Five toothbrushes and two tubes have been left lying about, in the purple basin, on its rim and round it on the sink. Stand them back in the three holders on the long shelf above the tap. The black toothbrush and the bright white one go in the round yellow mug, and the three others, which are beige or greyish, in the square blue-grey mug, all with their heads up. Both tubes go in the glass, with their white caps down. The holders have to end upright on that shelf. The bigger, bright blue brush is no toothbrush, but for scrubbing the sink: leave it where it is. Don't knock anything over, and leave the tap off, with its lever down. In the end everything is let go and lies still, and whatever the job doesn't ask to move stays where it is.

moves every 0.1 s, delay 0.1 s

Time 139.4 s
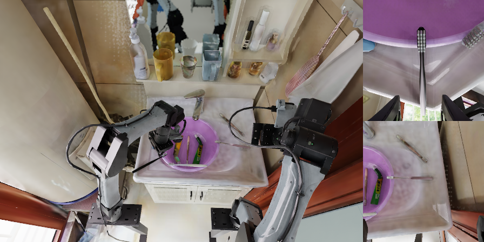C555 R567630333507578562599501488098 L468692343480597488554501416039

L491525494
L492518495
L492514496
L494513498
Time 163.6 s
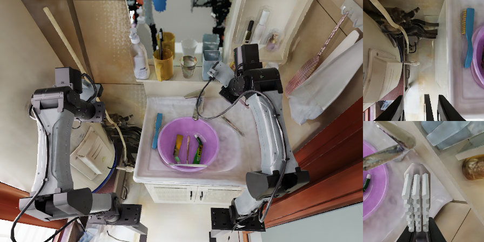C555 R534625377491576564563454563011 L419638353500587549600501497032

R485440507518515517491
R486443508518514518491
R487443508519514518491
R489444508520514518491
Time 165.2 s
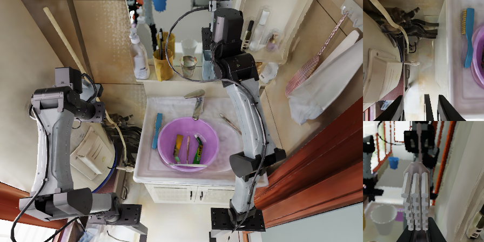C555 R524576402505508600599487496011 L419638353500587549600501497032

R507500515505506509491
R507502514504505508491
R505501509503504506491
R504501507503503505491
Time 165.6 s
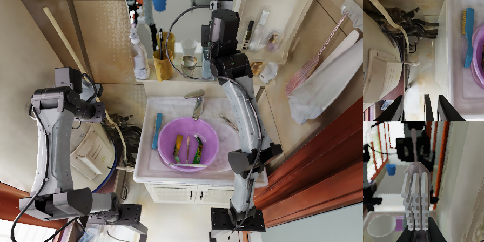C555 R525577408510504599599495490011 L419638353500587549600501497032

R504499506503503505491
R505499506503503505491
R505499506503503505491
R505499507504503505491
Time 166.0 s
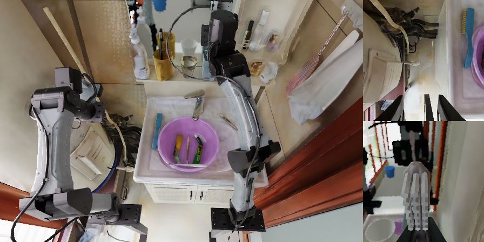C555 R526578410512502599599498488011 L419638353500587549600501497032

R504501507503503505491
R503501505502502504491
R502500503501502504491
R502498501501502503491
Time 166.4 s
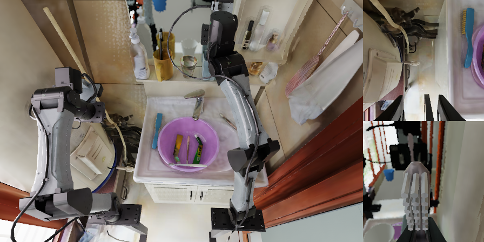C555 R527579412513501599599500487010 L419638353500587549600501497032

R502496500502501503491
R502493497502501503491
R503492496503501503491
R502491496503501503491
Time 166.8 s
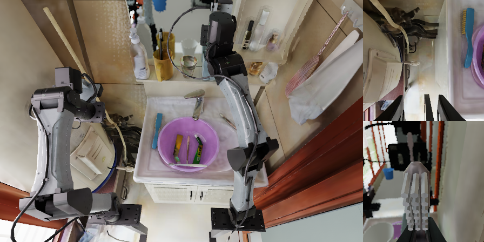C555 R527581413514502599599500486010 L419638353500587549600501497032

R502492496502501502491
R502493496
R501493497
R500497498
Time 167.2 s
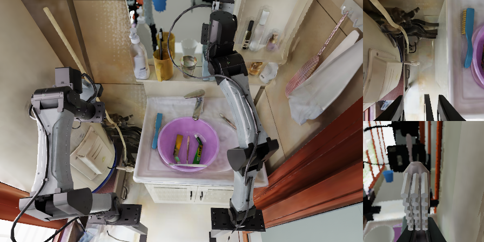C555 R527579413515501599599503485010 L419638353500587549600501497032

hold
hold
hold
R500506502498500500491
R501511504496500500491
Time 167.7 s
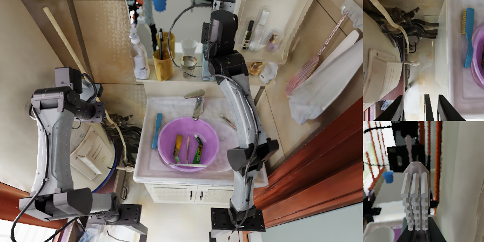C555 R527578412515500599599503485010 L419638353500587549600501497032

R503521509493500501491
R505529513491500501491
R504538517489500502491
R501544518488499502491
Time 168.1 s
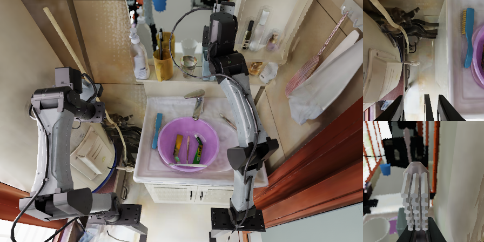C555 R529585414517508598599502483010 L419638353500587549600501497032

R498535515490499502491
R498538515490498502491
R498538515490498502491
R499531512492498502491
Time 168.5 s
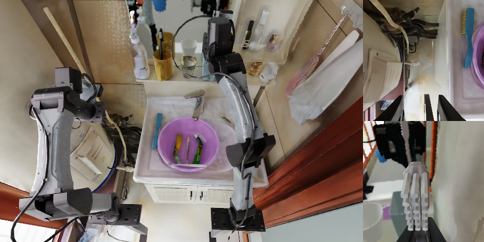C555 R530594417518518597598501482010 L419638353500587549600501497032

R498532512491498502491
R497532512491498501491
R497529512492498501491
R498518509496498501491
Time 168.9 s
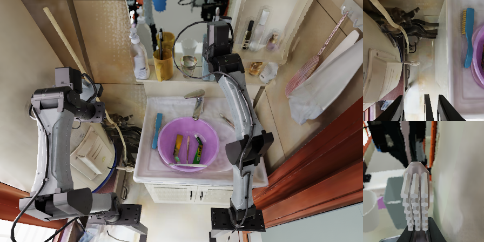C555 R531603420518527595598500482010 L419638353500587549600501497032

R499511506498499502491
R499509505498499502491
R499512506497499502491
R499514507496498501491
